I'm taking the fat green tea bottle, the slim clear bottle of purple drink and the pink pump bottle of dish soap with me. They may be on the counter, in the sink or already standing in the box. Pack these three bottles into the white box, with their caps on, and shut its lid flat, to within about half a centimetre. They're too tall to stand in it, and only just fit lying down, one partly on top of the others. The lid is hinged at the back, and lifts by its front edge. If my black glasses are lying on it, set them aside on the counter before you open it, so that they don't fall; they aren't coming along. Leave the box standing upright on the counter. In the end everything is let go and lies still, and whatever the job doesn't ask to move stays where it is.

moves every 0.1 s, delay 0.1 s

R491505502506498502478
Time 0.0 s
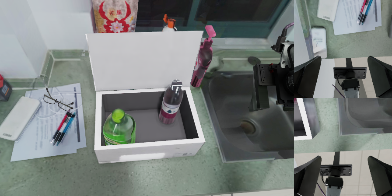C554 R581605320499590543600499503087 L405602314500589546600499503087

R481510504513496503478
R467514506524493506486
R454508512536491509500
R448504520545490511500
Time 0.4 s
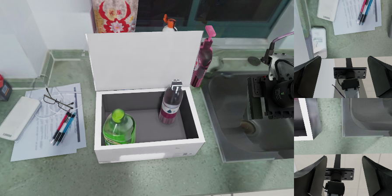C554 R576614317496588548600500508066 L405602314500589546600499503087

R447501528548490513500
R446499534550490514500
R446494536550490515500
R445489534552490516500
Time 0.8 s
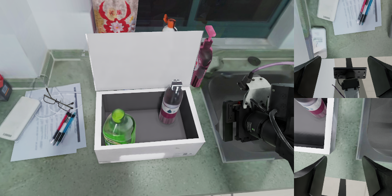C554 R558629318479562576597503525066 L405602314500589546600499503087

R447483533553492517500
R449476538551494516500
R451468544549496517500
R462456549540499515500
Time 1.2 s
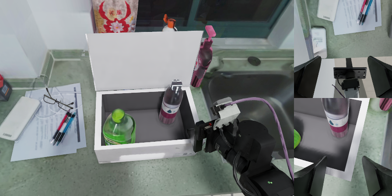C554 R542639325463530588592500538066 L405602314500589546600499503087

R471455549531501513500
R483453535525502511500
R493449520522502510500
R496448511519502509500
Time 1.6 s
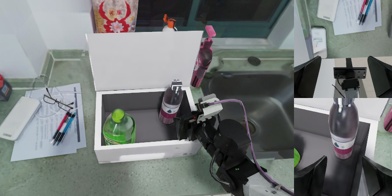C554 R536638335462516591592499539066 L405602314500589546600499503087

R497461507514501507500
R498469505510501505500
R498472505509501505500
R498474504508501504500
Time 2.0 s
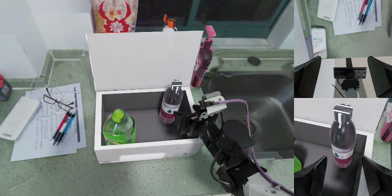C554 R536635336462510592592499539066 L405602314500589546600499503087

R498474504508501504500
R498475504508501504500
R498474504508501504500
R498474504508501504500
R498474504508501504500
R498475504508501504500
R498475504508501504500
R498476504507501504500
R498478503507501504500
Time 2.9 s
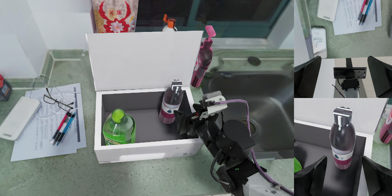C554 R536634336462509592592499538065 L405602314500589546600499503087

R498479503506500504500
R498479503506500503500
R498480503506500503500
R498480503506500503500
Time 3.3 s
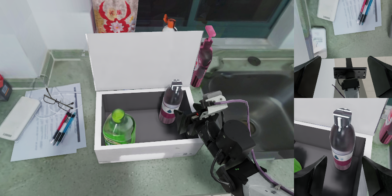C554 R536634337462508592593499538065 L405602314500589546600499503087

R498480503506500503500
R498480503506500503500
R498481503505500503500
R498482502505500503500
R498484502504500503500
R499487501503500502500
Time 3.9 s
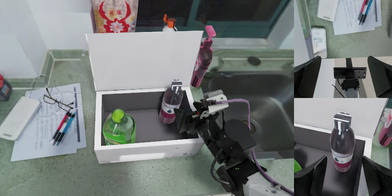C554 R535632337462506592593499538065 L405602314500589546600499503087

R499488501503500502500
R499488501503500502500
R499489501503500502500
R499489501503500502500
R499489501503500502500
R499490501503500502500
R499490501
